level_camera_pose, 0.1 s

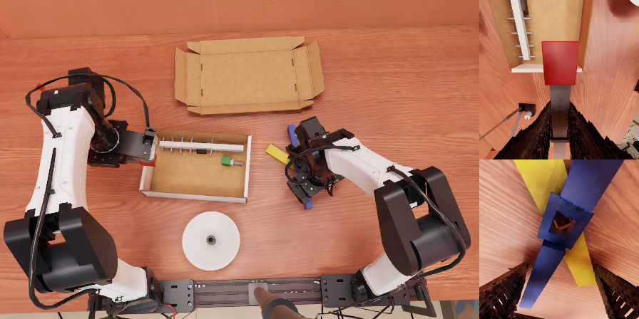R 184 871 225, 3 100 -5, 84 0 55, 90. L -279 732 260, 1 100 -2, -7 -2 -100, 20. Camera 885, -1 95 33, 100 1 0
R546718306503600495584500555090 L430683315501600498493498400020

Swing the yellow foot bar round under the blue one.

R546716307501600498584500555091 L430683315501600498493498400007
